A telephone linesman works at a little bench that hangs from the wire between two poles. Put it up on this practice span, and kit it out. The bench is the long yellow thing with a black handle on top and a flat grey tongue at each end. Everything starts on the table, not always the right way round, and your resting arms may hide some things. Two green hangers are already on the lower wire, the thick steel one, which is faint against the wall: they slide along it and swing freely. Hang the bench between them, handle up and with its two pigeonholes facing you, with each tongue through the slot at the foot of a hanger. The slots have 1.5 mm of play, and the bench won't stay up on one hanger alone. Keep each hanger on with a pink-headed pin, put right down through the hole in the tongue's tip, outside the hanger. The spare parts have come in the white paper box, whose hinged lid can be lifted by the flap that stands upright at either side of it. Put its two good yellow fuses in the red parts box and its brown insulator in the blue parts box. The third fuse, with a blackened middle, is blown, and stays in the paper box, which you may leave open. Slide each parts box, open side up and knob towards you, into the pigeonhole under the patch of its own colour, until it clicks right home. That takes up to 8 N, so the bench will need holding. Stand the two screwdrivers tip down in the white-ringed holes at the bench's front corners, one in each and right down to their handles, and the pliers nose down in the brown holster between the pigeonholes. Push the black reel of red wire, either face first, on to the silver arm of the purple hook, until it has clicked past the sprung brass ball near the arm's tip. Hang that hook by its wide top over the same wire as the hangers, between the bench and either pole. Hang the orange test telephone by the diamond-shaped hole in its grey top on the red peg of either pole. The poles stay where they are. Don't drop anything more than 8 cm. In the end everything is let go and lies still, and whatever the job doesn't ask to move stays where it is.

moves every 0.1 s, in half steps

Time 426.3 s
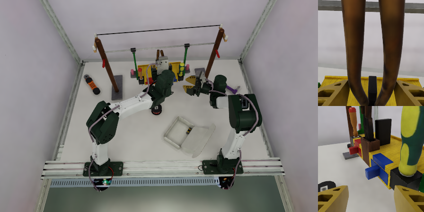C560 R531695398406508533534501594046 L499668407491510599599494510048

L507538513
L507538513
L507538513
L507538513
L506534509
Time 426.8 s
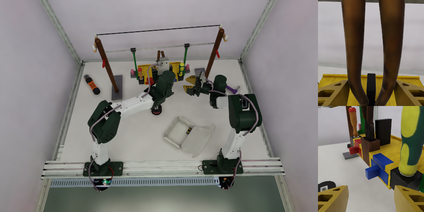C560 R531695398406508533534501594046 L500671408491511599599495510048

L505522505
L502508501
L500498502
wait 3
R518502475500502500500 L500502502
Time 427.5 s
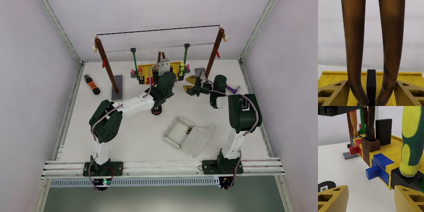C560 R531695398406508534534501594046 L500673408491512599599496510048

R535504452498502499500 L500506502
R548504430496502499500 L500510502498502500490
R561484457502510491500 L502514501
R567478489504518484500 L502518501497502503490
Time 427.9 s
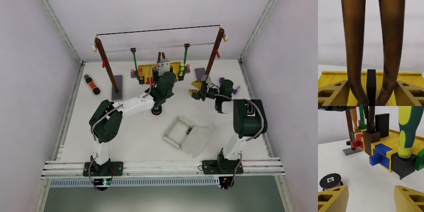C560 R538696392408510538538504592046 L500673408491511599599496510048

R555488505502516483500 L502518501
R559508512495520479495 L502520501495502503514
R567518520490526476495 L502520500495502503507
R558514516490524478500 L502518500495502503505
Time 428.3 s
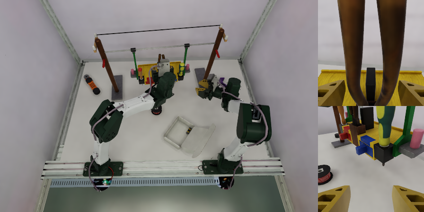C560 R549696394414519548549501587042 L500674409491511599599496510055

R566514516490526476500 L502526500491502506514
R570518517487526472500 L500532500490502509517
R561514513488522476500 L500534500490502509510
R561522513483520475500 L501520471491502506500
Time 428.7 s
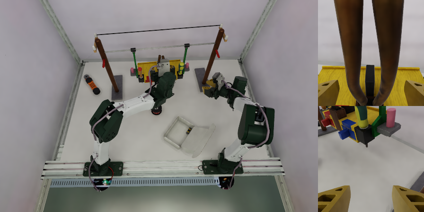C560 R559699397423531556559500581042 L500674409491511599599495510070

R558534510479516474500 L500508444491502504500
R563540513477516473500 L496496427493500504500
R573544512474516472500 L495476406
R577552511469516469500 L489466400
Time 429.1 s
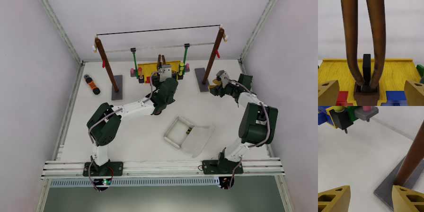C560 R569701401433544559566498575042 L503674399494512599600495507070

R554546503474510478500 L481480426497494505500
R558542500471508474500 L475496434494492508500
R564544500466506472500 L472510437490490511500
R558538502471506474500 L471514443489492513500
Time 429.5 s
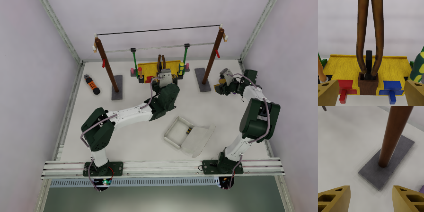C560 R579704404443558557569497572042 L502671390493511599599493508070

R567540497466504473500 L457514443488492509500
R570548490462502473500 L437518446485490508500
R558542493465502478500 L435520457485488508500
R552540487466500480500 L428526459481488507500
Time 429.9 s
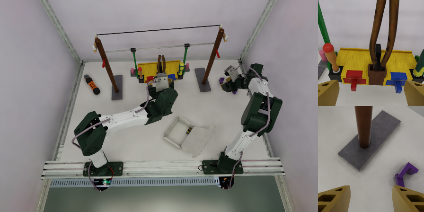C560 R589707407452571551571496570042 L497671384490515598599491511070

R545538482464496482500 L417538459477488508500
R550536487464494482500 L402550455473488507500
R541534483467496486500 L414542462475488508500
R542536477465496486500 L412542463475488506500
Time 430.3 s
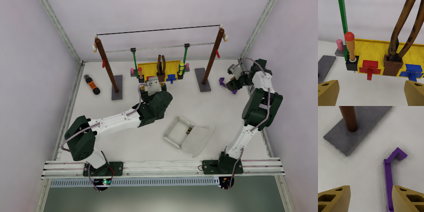C560 R597710410459580543570497571042 L487674380486522597598489516070

R542536477464494487500 L409548459473490507500
R549534483461492485500 L398558450469490508500
R538532478466494488500 L416546455473492507500
R530534472465494490500 L417546457472492505500
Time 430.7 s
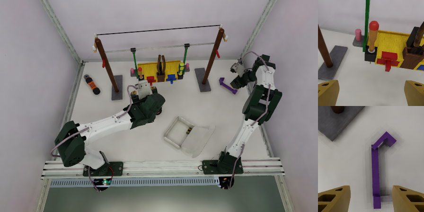C560 R605712412465587534568499573042 L477678375482529594597488522070

R525534467465494492500 L411552457469490506500
R531534476465492490500 L395560453467490506500
R524534471467494494500 L415548458471492507500
R511542477476496496500 L415548458470492505500
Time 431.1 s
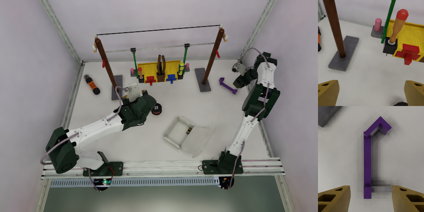C560 R610715414470592526567501574042 L465681372479538590595487528070

R498550484483496498500 L411550459468492504500
R493556498489496499500 L396558456464490505500
R492556500490496501500 L417548459469492506500
R493550496490496501500 L422548460467496506500
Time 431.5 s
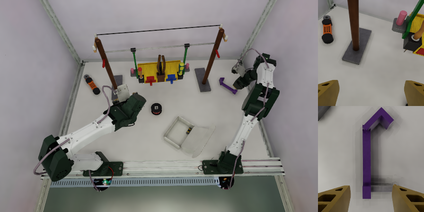C560 R611718413470593523567502574042 L454685370476546585593486534070

R494538493492498500500 L416556462463496507500
R494530491492498500500 L398562458458494507500
R492528492492498502500 L397558460458496505500
R492526492492498502500 L402560465457500503500
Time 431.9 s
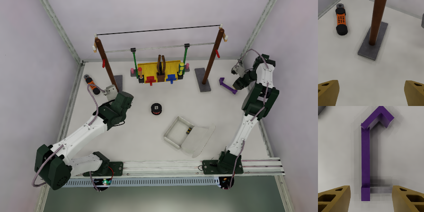C560 R611719414471593523567502574042 L439689370472556578589486543070

R492526492492498502500 L417560467457502503500
R491526490492498502500 L428554485461504500500
R491526490492498502500 L437548504462506497500
R492524492492498502500 L437544518466504494500
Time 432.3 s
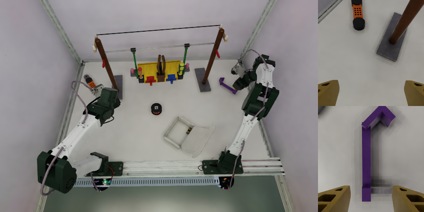C560 R611720413470593523567503574042 L425695372469566568586489550070

R494520493494498501500 L467532515472508495500
R492520494494498501500 L473520523478510493500
R492520494494498501500 L467516533482508492500
R492520494494498501500 L449522542479504491500
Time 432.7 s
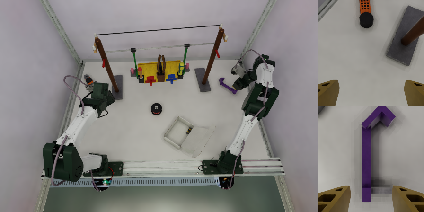C560 R611720413470593523567503574042 L416700377470574561584491553070

R494520493492498502500 L466520527482506494500
R492520492492498502500 L475518533482508494500
R492518494494498501500 L474516542484508494500
R495512495 L461520557482504492500
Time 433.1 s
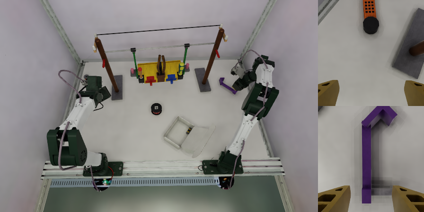C560 R611721413470593522567504574042 L409703386471578556583491555070

R495510495 L470520537484504494500
R494510493 L475522533480504493500
R494510493 L472526536477504491500
R492510494 L463530540473502490500
